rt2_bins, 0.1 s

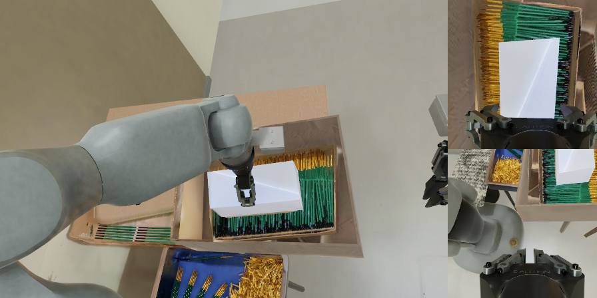R 346 -67 235, -18 31 -93, 97 20 -12, 14. L 394 282 132, 0 16 -99, -98 -19 -3, 100. Camera 153 3 858, 38 42 -83, 18 -91 -38

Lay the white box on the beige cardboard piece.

0 128 128 128 128 128 128 218 128 128 144 128 128 128 0
